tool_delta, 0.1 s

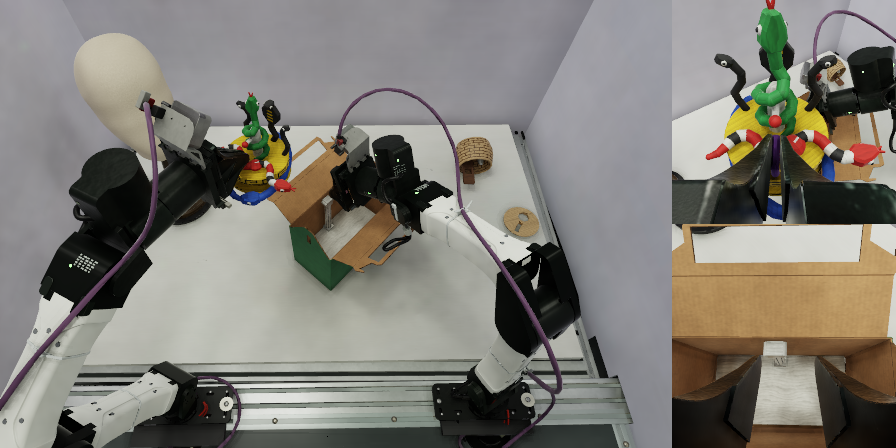R 13 749 564, -67 46 58, 66 1 75, 45. L -140 493 426, 55 4 83, 83 0 -55, 7. Camera 952, 1 85 53, 100 -1 0

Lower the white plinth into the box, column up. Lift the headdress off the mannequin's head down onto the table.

R522517467501491499501 L496525499497502500493
